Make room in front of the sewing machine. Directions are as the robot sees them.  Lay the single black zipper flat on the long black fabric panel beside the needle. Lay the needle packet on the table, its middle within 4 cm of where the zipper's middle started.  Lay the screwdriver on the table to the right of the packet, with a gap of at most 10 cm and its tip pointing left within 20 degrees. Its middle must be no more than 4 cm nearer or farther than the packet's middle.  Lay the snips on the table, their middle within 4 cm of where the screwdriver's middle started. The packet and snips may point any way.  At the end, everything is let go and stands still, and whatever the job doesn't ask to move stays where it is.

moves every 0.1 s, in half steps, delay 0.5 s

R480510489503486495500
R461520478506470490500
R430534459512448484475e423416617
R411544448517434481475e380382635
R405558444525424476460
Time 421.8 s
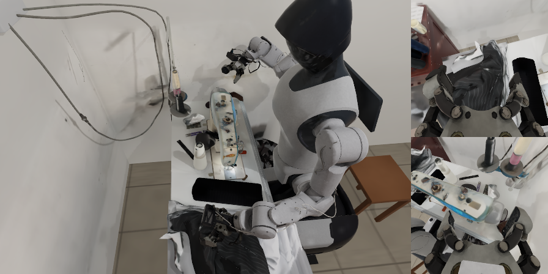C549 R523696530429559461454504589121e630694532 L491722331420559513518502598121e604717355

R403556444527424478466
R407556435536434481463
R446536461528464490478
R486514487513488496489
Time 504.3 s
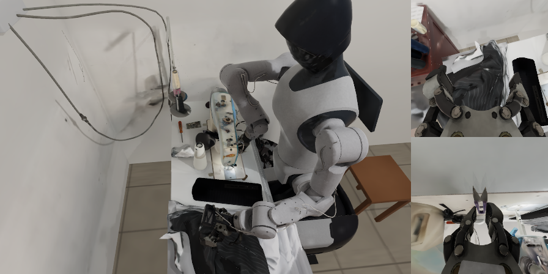C549 R537774459459591498503499400020e525648466 L491722331420559513518502598121e604717355

hold
hold
hold
hold
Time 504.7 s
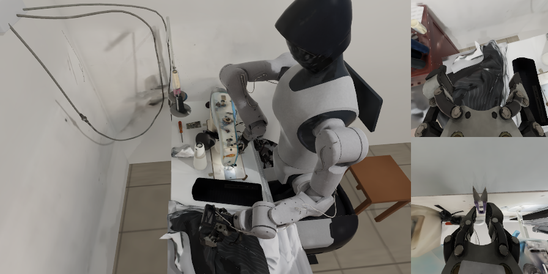C549 R535776459459591498503499400020e524648467 L491722331420559513518502598121e604717355

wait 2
R498502501
R496504501501502498490
R494506500
R491506498
R494506500
R498506501
R501506502
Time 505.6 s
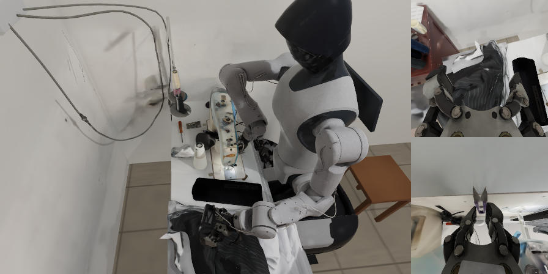C549 R536776459460591498502499400020e524649469 L491722331420559513518502598121e604717355

R500500500
hold
R500498500
R500496500
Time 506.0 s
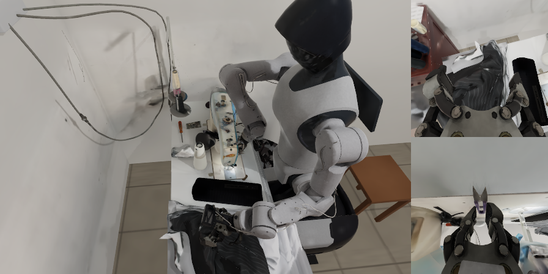C549 R535777459460591499501499400020e524649469 L491722331420559513518502598121e604717355

hold
hold
hold
hold
hold
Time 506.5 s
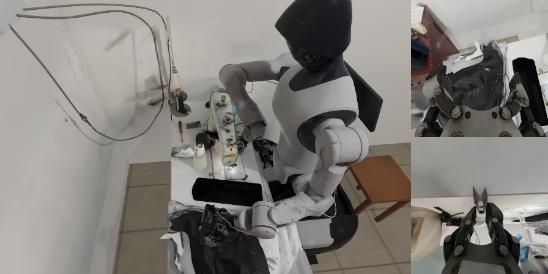C549 R535777459460592499502499400020e524649469 L491722331420559513518502598121e604717355

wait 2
R500500500500500500515
R500498500500500500515
R500498500500500500513
hold
R513484503
R526468505
R547456514502502493500
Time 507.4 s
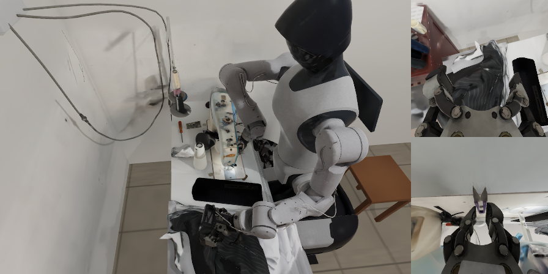C549 R535776459460592499501499400031e524649469 L491722331420559513518502598121e604717355

R560450521504506484500e495460528
R561434524510516468500e499420556
R558422527512526455500
R527428513505522467500
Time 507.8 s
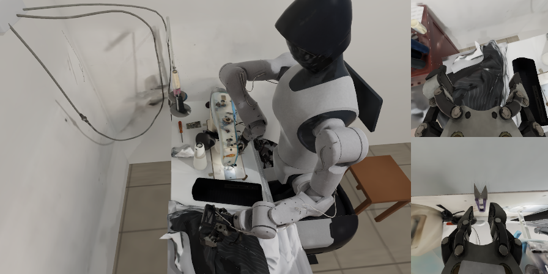C549 R537773460460592499501500400034e524646470 L491722331420559513518502598121e604717355

R508446508501516481500
R501474504500508492500
R496490499
hold
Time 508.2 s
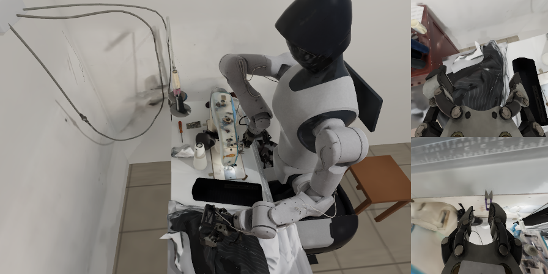C549 R552762466483598510492509401034e524635477 L491722331420559513518502598121e604717355

hold
hold
hold
hold
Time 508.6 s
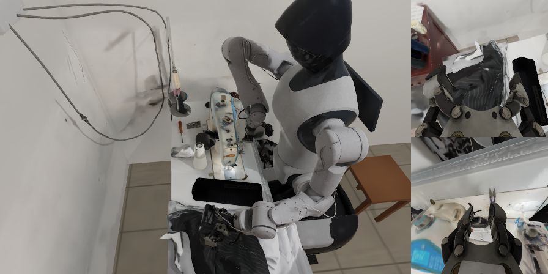C549 R553755467492599511486510402034e526624485 L491722331420559513518502598121e604717355

hold
hold
hold
hold
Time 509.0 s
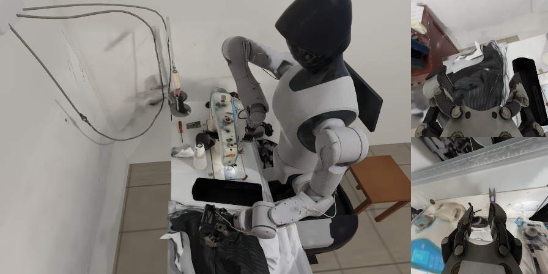C549 R553755467492599511486510402034e526624485 L491722331420559513518502598121e604717355

hold
hold
hold
hold
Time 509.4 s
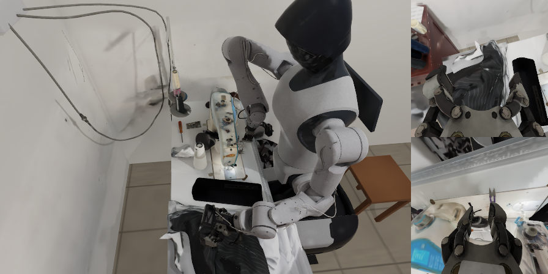C549 R553755467492599511486510402034e526624485 L491722331420559513518502598121e604717355

hold
hold
hold
hold
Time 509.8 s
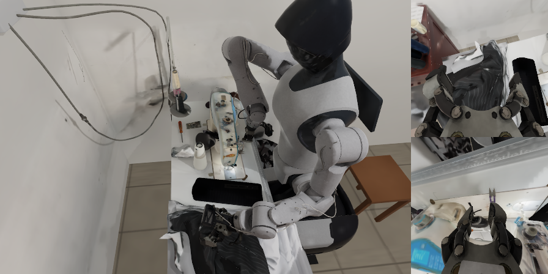C549 R553755467492599511486510402034e526624485 L491722331420559513518502598121e604717355

done
